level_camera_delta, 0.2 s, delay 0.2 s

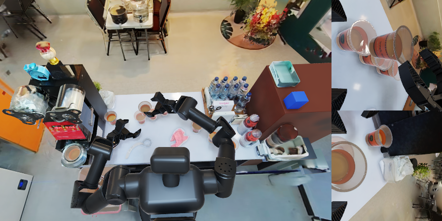R -132 1119 635, -78 54 32, 38 0 92, 105. L -213 1177 520, 51 54 67, 79 0 -61, 105. Camera 1328, 0 88 47, 100 0 0

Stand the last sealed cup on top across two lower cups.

R610511469500508499499
